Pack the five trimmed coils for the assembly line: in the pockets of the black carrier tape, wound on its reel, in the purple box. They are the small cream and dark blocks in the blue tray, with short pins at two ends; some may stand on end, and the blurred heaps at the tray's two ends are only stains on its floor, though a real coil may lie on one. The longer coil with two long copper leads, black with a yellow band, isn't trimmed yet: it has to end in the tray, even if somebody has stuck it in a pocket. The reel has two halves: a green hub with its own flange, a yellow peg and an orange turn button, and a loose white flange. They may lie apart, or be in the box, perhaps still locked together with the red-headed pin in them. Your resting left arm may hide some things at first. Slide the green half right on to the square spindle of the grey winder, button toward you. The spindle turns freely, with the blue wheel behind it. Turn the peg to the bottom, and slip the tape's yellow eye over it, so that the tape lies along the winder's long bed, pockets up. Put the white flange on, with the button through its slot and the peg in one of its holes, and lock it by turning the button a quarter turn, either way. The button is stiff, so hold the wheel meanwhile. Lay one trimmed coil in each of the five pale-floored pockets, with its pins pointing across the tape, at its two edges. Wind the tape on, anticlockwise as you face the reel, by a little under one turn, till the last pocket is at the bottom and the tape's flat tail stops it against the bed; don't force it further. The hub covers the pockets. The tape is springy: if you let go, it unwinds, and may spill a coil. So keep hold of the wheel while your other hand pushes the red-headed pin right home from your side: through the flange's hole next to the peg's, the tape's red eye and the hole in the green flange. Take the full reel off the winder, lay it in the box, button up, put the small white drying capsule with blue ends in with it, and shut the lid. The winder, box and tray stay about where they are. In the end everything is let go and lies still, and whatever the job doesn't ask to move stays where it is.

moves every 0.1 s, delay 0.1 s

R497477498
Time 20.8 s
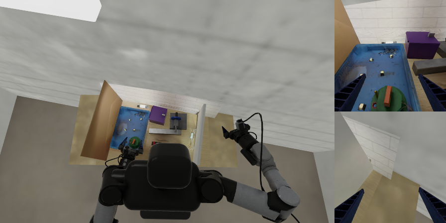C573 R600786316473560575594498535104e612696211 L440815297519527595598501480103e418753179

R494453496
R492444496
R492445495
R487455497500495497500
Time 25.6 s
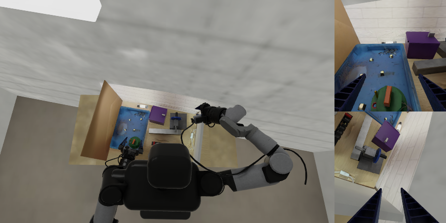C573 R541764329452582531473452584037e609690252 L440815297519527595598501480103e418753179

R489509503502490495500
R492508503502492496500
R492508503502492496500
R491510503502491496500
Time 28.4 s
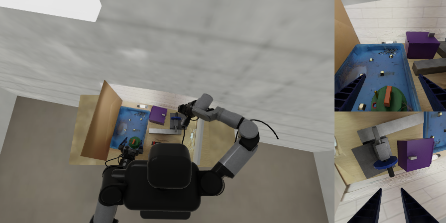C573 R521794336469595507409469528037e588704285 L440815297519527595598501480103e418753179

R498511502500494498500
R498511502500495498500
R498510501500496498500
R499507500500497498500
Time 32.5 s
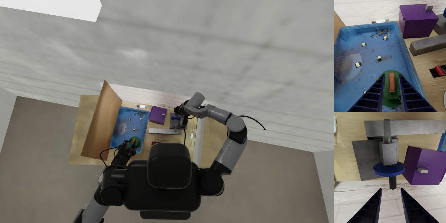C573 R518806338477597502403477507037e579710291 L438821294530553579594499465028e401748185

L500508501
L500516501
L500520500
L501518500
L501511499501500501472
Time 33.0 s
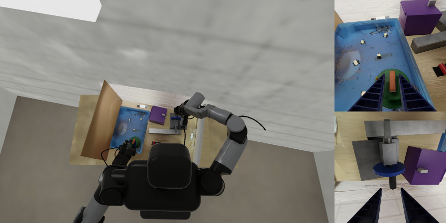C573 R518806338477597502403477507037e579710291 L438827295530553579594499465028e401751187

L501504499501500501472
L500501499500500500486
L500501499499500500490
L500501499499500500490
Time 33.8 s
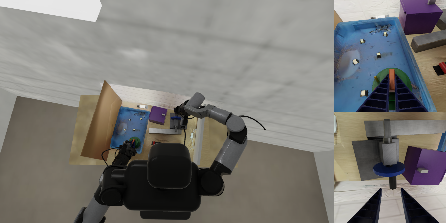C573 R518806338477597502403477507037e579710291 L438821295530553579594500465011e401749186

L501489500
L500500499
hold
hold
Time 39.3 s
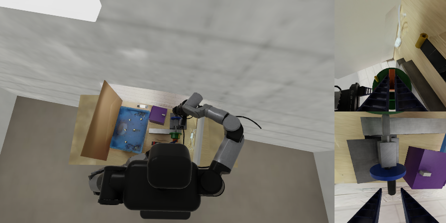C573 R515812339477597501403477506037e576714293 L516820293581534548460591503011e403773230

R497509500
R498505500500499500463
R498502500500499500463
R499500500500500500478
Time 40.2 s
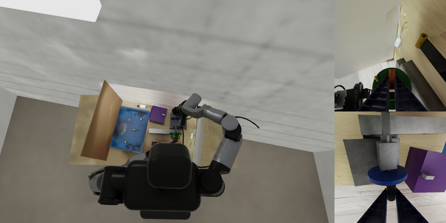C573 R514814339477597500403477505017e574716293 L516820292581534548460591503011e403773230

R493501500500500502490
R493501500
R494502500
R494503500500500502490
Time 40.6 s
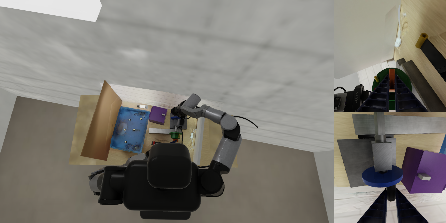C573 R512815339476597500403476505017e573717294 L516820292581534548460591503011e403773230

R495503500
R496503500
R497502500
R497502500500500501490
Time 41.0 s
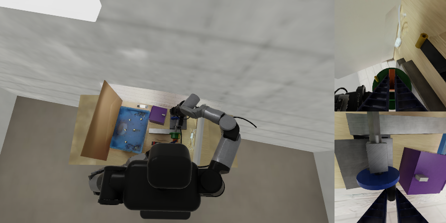C573 R510816339474597501403474505017e573718294 L516820292581534548460591503011e403773230

R497502500
R497502500
R498503500
R498503500
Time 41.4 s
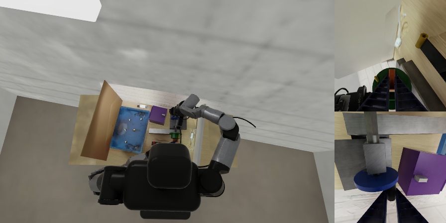C573 R509816339474596501404474505017e572719294 L516820292581534548460591503011e403773230

R498503500
R498503500500500501490
R498503500
R498503500
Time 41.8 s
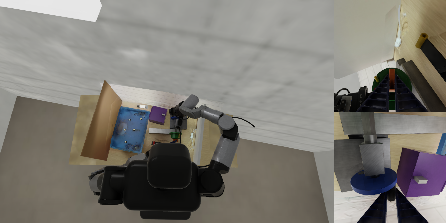C573 R508817339473596501404473505017e572719294 L516820292581534548460591503011e403773230

R498503500
R498503500
hold
hold
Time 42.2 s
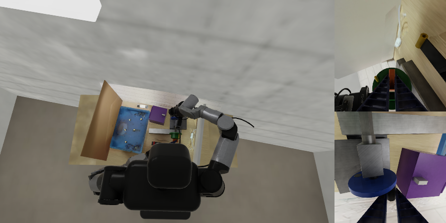C573 R508818339473596501404473505017e571720294 L516820292581534548460591503011e403773230

hold
hold
L501500502500499502490
L501500505500499503490
L502499506500500503490
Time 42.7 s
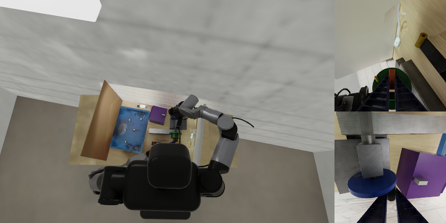C573 R508818339473596501404473505017e571720294 L516820293580536548458591502011e403773232

L501500504
L501499504
L500501505
L499501507
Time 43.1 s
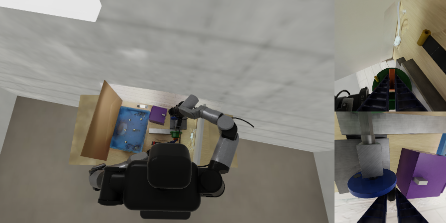C573 R508819339473596501404473505017e571720294 L517820295579537548456590502011e403773237

L499502504e498498509
L499500506e498498510
L499500508
L500500500500500500490
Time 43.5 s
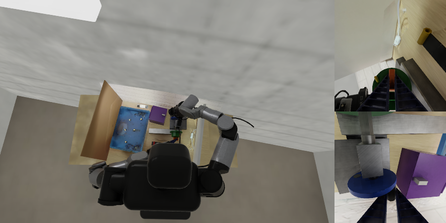C573 R508819339473596501404473505017e571720294 L517820296580538547457590502011e402772239

L500500500
hold
hold
hold
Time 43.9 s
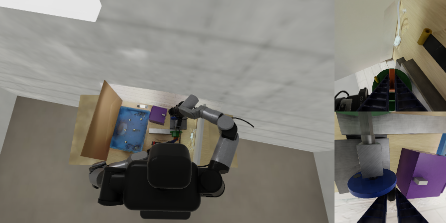C573 R508819339473596501404473505017e571720294 L517820295580538547457590502011e402772239

L499500504
L499500506
L499500507
L499500510
L498499512
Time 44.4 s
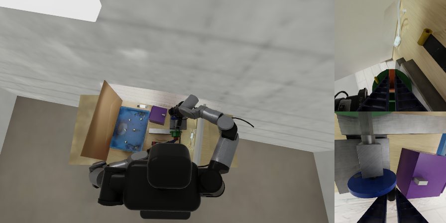C573 R508819339473596501404473505017e571720294 L517820297580538547456590502011e403772240

L499499509
L499499508
L499499508
L499499508
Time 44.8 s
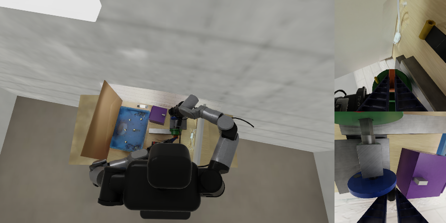C573 R508819339473596501404473505017e571720294 L517820299580538547456590501011e403772243

L499499509
L499499509
L499499508
L499499509
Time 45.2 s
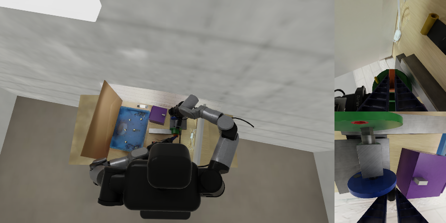C573 R508819339473596501404473505017e571720294 L517820301580538547457590502011e403772244

L499499510
L500500500500500500490
L500500500
hold
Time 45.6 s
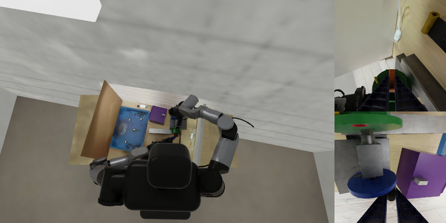C573 R508819339473596501404473505017e571720294 L517820302580538546457590501011e403771246

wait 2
L499500502499502500490
L498499504499504501490
L499499506500503501490
L499499507
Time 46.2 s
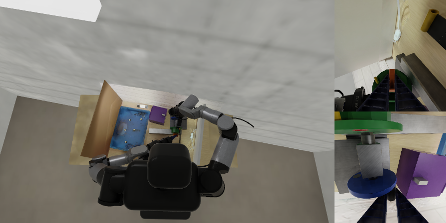C573 R508819339473596501404473505017e571720294 L517820303581539543456590502011e402770249

L499500505
L499500504
L499499504
L499499504
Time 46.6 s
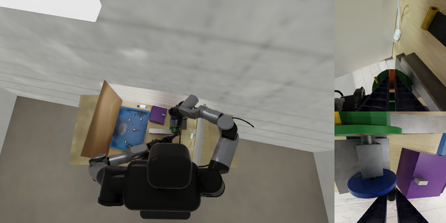C573 R508819339473596501404473505017e571720294 L517820303582539543456590502011e402770250

L499499504
L500500500
hold
hold
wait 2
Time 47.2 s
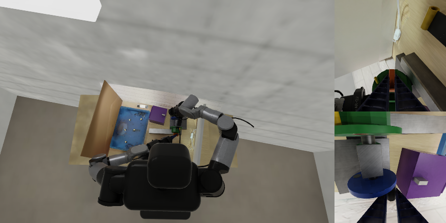C573 R508819339473596501404473505017e571720294 L517820303581539543456590502011e402770250

L500500500500500500518
L500499500500500500518
L500500500500500500514
hold
L488496492498500500500
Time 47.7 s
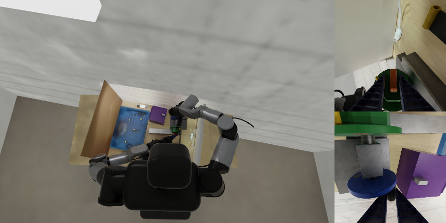C573 R508819339473596501404473505017e571720294 L517820304581538544456590502027e400769249

L476490484
L482494487
L498498487493496499518
L506501484487493499518
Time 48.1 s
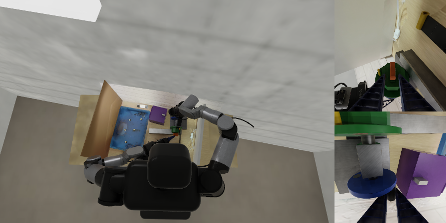C573 R508819339473596501404473505017e571720294 L511817300580541544456590497035e396767248

L512502479483494498510
L513502481482495498500
L511503485482496499500
L509504487481498499500
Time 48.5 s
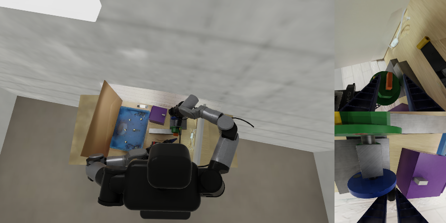C573 R508819339473596501404473505017e571720294 L515819292577550539459586469045e398767252

L506504491481498499500
L503504494482497500500
L500505496482496502500
L498505496482496502500
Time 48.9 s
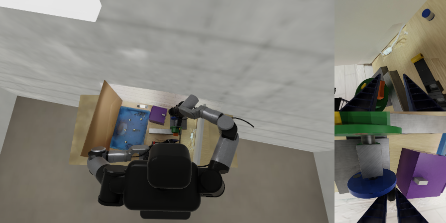C573 R508819339473596501404473505017e571720294 L517821289575560527461573444045e401764262

L497503497482496503500
L494504498482495504500
L494503499484494504500e503492515
L492504500484493505500
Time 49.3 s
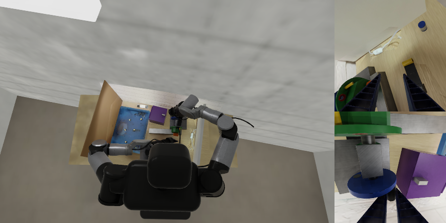C573 R508819339473596501404473505017e571720294 L515822287570570515463554424045e402760270

L492504499483492505500
L491504499484492506500
L490506498485491507500
L489507499485491508500
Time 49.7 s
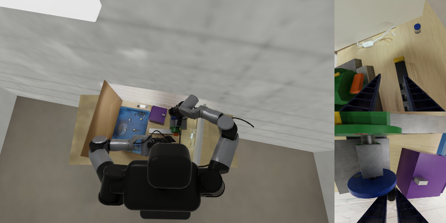C573 R508819339473596501404473505017e571720294 L511824285562578505469530410045e405757274

L488509498486491508500
L489510500488491508500
L493508499492494506500
L494507502495496504500
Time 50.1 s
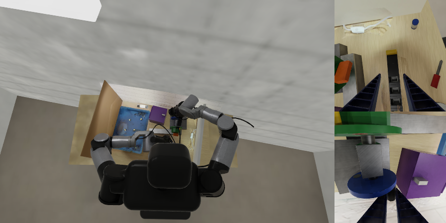C573 R508819339473596501404473505017e571720294 L508827284554584498478512403045e407757277

L494507501495497504500
L494507502496497504500
L496506501496498504500
L495507500496498504500
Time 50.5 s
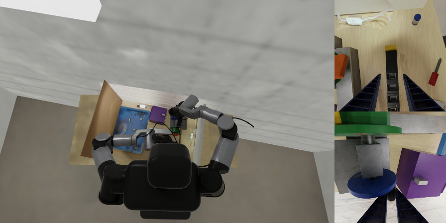C573 R508819339473596501404473505017e571720294 L506830284549587494481504402045e409756279

L496506502497497503500
L495506501496497503500
L497504501498498502500
L498502502
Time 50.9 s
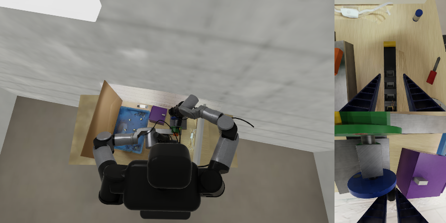C573 R508819339473596501404473505017e571720294 L505831285547588492483500401045e410757279

hold
hold
hold
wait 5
R505494500
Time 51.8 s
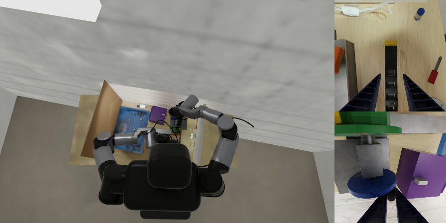C573 R508819339473596501404473505017e572720294 L504831285546588492484500401045e410757279

R509489500500500498490
R513490499500499497490
R514493500500499497490
R510496500
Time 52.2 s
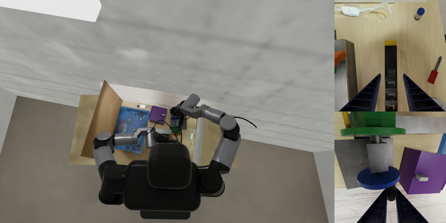C573 R512815339475597500403475505017e573717294 L504831285546588492484500401045e410756279

R510499500500500497490
R512500500501500496490
R513501500501500497490
R512503499500500497490
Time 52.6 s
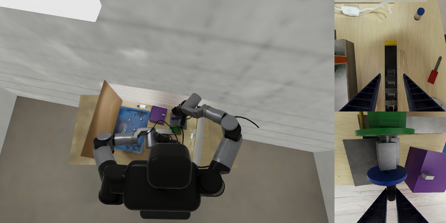C573 R516814339479598501402479505017e575716293 L504832285546588492484500401045e410756279

R511505500
R510506500500500497490
R510506500
R508506500
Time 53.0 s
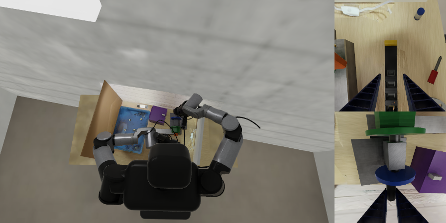C573 R519816339482598501402482505017e575716293 L504832285546588492484500401045e410756279

R506507500500500499490
R506507500
R504506500
R503506500500499499490
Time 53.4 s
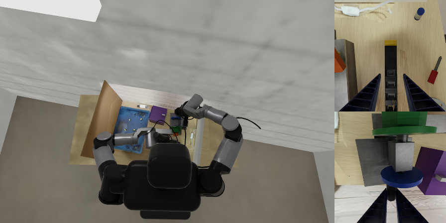C573 R521817339482598500402482505017e576716293 L504832285546588492484500401045e410756279

R503505500
R502504500
R502504500
R501505500
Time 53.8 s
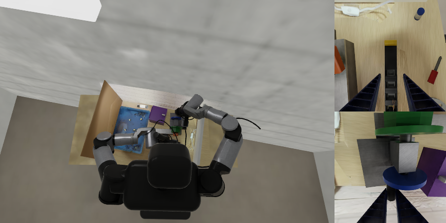C573 R522819338483599500402483505017e575717293 L504832285546588492484500401045e410756279

R501505500
R501504500
R500504500
R500505500500500499490
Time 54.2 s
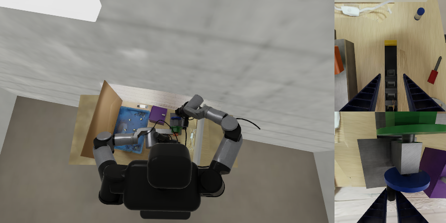C573 R522820338483599500402483505017e575718293 L504832285546588492484500401045e410756279

R500505500
R500504500
R500504500
R500504500
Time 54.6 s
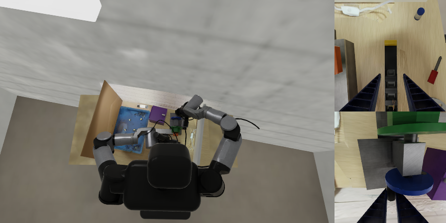C573 R522821338484599500401484505017e575719293 L504832285546588492484500401045e410756279

R500504500
R500503500
hold
hold
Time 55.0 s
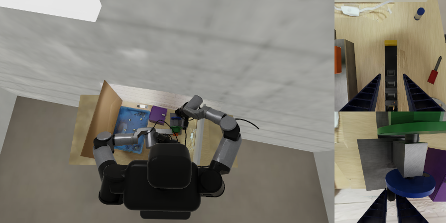C573 R522822338484599500401484505017e575719293 L504832285546588492484500401045e411757279

hold
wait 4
L501508501
L501516502
L502519500
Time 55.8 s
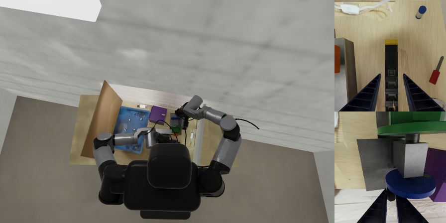C573 R522822338484599500401484505017e575719293 L504835285546588492484500401045e411757279

L501516500
L501509499
L501503500500500500460
L502500500500500499460
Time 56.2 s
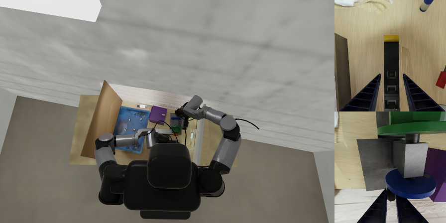C573 R522822338484599500401484505017e574719293 L504839285546589492484500401031e412759278

L502500500500500499469
L501499500500500500473
L501499500500501500473
L501500500500501500473
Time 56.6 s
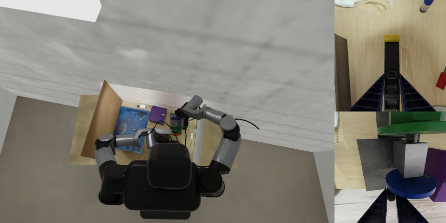C573 R522822338484599500401484505017e574719293 L504839285546588492484499401027e412759278

L501490501
L501479501
L503482502
L503493502
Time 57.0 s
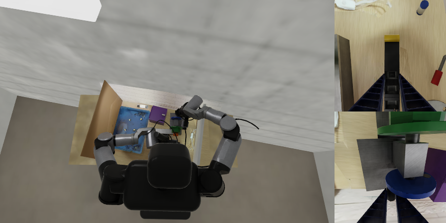C573 R522822338484599500401484505017e574719293 L504834285546588492484499401027e411757279

L502499500
L502499500
L502499501
L502499501
L502498500
L502498500
L502498500
L502498500
L502498500
L502498501
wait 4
L490495510502498503490
L479491519504496507490
L477489523505496507490
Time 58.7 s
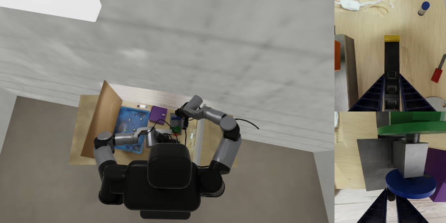C573 R522822338484599500401484505017e574719293 L500833289542591495487501401027e410756280

L487492514503498504490
L489494511500498502490
L488495511499497502490
L487495514499497502490
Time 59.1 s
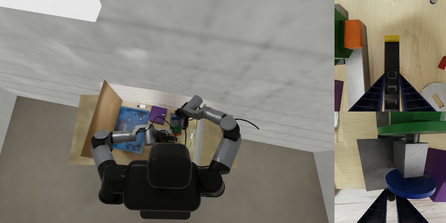C573 R522822338484599500401484505017e574719293 L495830294538593498490502401027e408752282

L490496510499497501490
L491497510
L493498506499498501490
L495499506
